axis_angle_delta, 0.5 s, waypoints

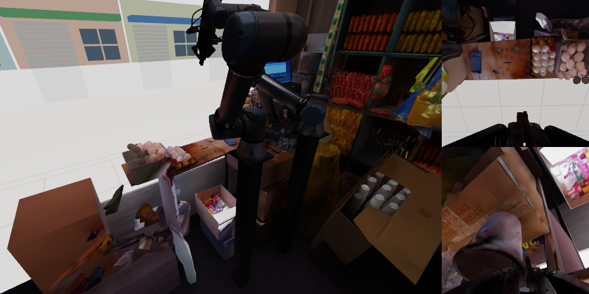R 312 -90 3, 40 -43 -81, 61 78 -11, 10. L 375 299 604, 44 1 -90, 2 100 2, 1. Camera -638 843 717, 73 -48 -48, -55 -83 0

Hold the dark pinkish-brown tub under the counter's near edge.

right position: -0.1 0.0 0.6; rotation: 0.23 0.97 -0.11 0.2; gripper: 0.0
left gripper: 0.0
